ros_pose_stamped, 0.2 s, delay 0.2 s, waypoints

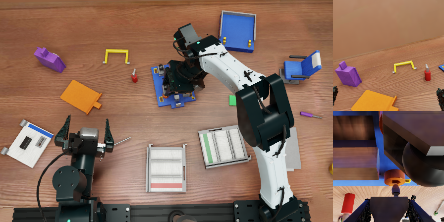R 389 34 51, -11 52 -85, -98 -17 2, 30. L 242 246 186, 100 -4 -8, -6 -97 -24, 90. Camera 18 46 899, 33 -1 -95, -3 -100 0
right_pose: {position: {x: 0.3887, y: 0.0337, z: 0.0514}, orientation: {x: -0.734, y: 0.620, z: 0.218, w: 0.171}}
right_gripper: {position: 0.0304}
left_pose: {position: {x: 0.2415, y: 0.2456, z: 0.1859}, orientation: {x: -0.726, y: 0.105, z: -0.676, w: 0.070}}
left_gripper: {position: 0.0897}

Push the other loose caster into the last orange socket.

right_pose: {position: {x: 0.3889, y: 0.0338, z: 0.0475}, orientation: {x: -0.731, y: 0.623, z: 0.217, w: 0.173}}
right_gripper: {position: 0.0196}
left_pose: {position: {x: 0.2415, y: 0.2456, z: 0.1862}, orientation: {x: -0.726, y: 0.105, z: -0.676, w: 0.071}}
left_gripper: {position: 0.0898}
